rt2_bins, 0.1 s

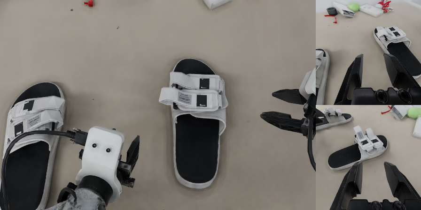R 334 -185 119, 50 70 -51, 81 -59 -1, 40. L 302 63 114, 83 -36 -42, -39 -92 1, 35. Camera 83 28 661, 45 -4 -89, -8 -100 0

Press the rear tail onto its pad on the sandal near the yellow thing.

0 128 128 128 128 128 128 131 128 128 128 128 128 128 142
